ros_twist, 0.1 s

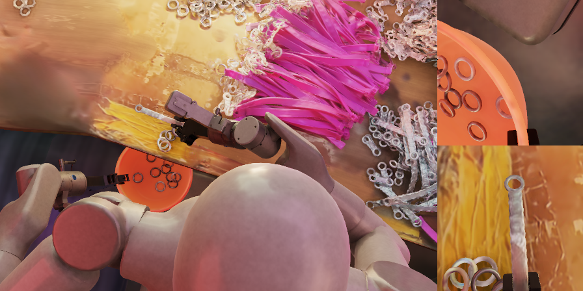R 246 210 41, 6 73 -68, 100 -9 0, 13. L 74 329 -57, 23 -42 -88, -43 77 -48, 8. Camera 70 60 1047, 15 4 -99, 28 -96 0

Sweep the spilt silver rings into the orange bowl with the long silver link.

right_twist: {linear: {x: 0.039, y: -0.034, z: -0.075}, angular: {x: -0.07, y: 0.04, z: -0.10}}
right_gripper: {position: 0.000}
left_twist: {linear: {x: 0.003, y: -0.025, z: 0.002}, angular: {x: 0.00, y: 0.00, z: 0.00}}
left_gripper: {position: 0.000}
